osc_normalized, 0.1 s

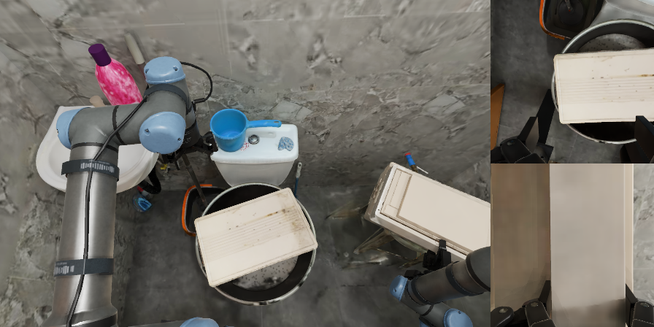R 409 -634 596, 96 -26 10, -10 5 99, 61. L 496 257 993, -14 -1 -99, 34 -94 -4, 88. Camera 146 58 1649, 48 7 -87, 7 -100 -4

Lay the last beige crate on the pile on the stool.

[-0.024, 0.006, 0.000, 0.008, 0.010, -0.007, -0.80, 0.000, 0.000, 0.000, 0.000, 0.000, 0.000, -1.00]
